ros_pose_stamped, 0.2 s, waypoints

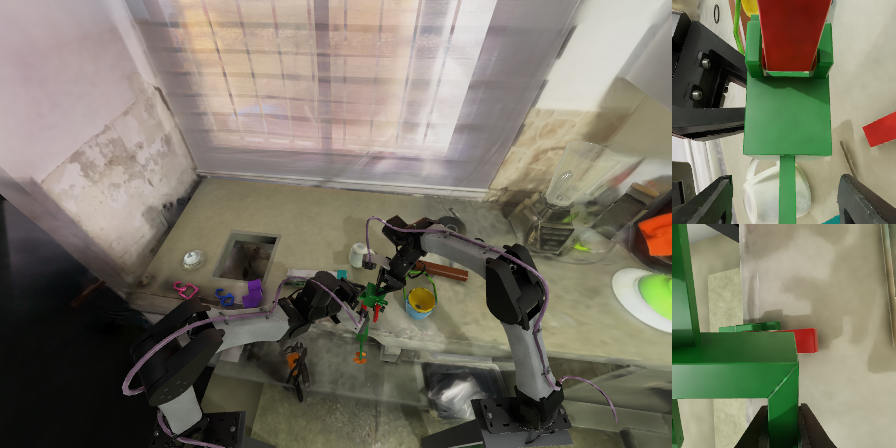R 315 -78 85, -31 51 -80, 86 -20 -47, 9. L 287 -12 123, 43 -74 -51, -40 36 -85, 46. Camera -79 64 875, 64 -3 -77, -4 -100 0
right_pose: {position: {x: 0.3150, y: -0.0777, z: 0.0854}, orientation: {x: -0.774, y: -0.548, z: -0.021, w: 0.317}}
right_gripper: {position: 0.0093}
left_pose: {position: {x: 0.2870, y: -0.0120, z: 0.1227}, orientation: {x: -0.294, y: 0.818, z: -0.486, w: 0.089}}
left_gripper: {position: 0.0456}

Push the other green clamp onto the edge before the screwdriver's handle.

right_gripper: {position: 0.0000}
left_pose: {position: {x: 0.2875, y: -0.0129, z: 0.1214}, orientation: {x: -0.290, y: 0.820, z: -0.485, w: 0.091}}
left_gripper: {position: 0.0461}
